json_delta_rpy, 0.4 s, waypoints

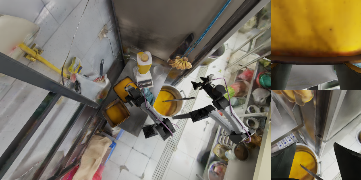R 273 -194 213, 96 12 -25, 12 -99 0, 83. L 298 335 87, 42 16 -89, 37 -93 1, 87. Camera 98 386 1156, 25 -7 -96, -30 -95 -1

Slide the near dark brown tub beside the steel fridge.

{"right": {"position": {"x": 0.0, "y": 0.0, "z": 0.2}, "rotation": {"roll": 0.0, "pitch": -0.1, "yaw": 0.0}, "grip": 0.97}, "left": {"position": {"x": 44.5, "y": 16.3, "z": 14.8}, "rotation": {"roll": 1.7, "pitch": -3.5, "yaw": 1.2}, "grip": 1.00}}
